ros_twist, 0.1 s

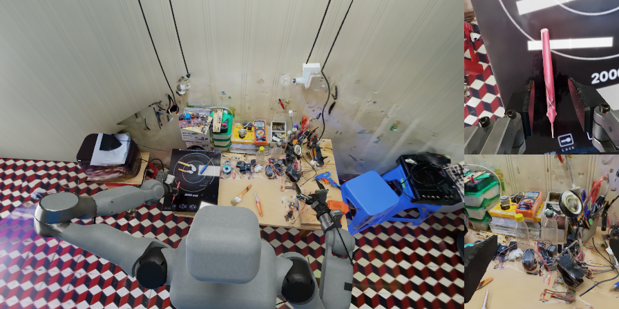R 421 -334 325, 93 26 -27, 26 -97 -4, 100. L 423 325 111, 38 -5 -92, -18 -98 -2, 32. Camera -89 -25 1337, 53 4 -85, 7 -100 0

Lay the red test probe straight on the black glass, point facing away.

right_twist: {linear: {x: 0.000, y: 0.000, z: 0.000}, angular: {x: 0.00, y: 0.00, z: 0.00}}
right_gripper: {position: 0.100}
left_twist: {linear: {x: 0.017, y: -0.006, z: -0.071}, angular: {x: 0.06, y: 0.05, z: 0.00}}
left_gripper: {position: 0.027}
